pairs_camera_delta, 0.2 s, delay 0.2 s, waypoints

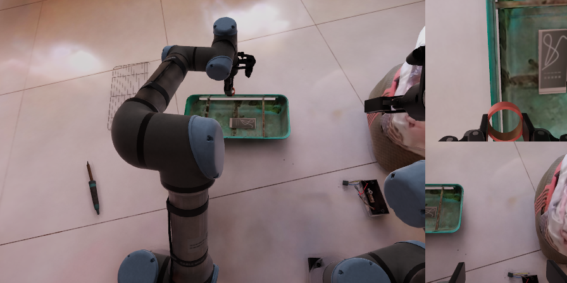R 411 -77 596, 10 -1 99, 99 1 -10, 88. L 73 -215 1066, 11 46 88, -12 89 -45, 39. Camera 962, -11 -46 -88

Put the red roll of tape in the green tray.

L: position x=-51 y=+76 z=-45 rotation rx=-0.1 ry=-0.5 rz=-0.9 grip=-39
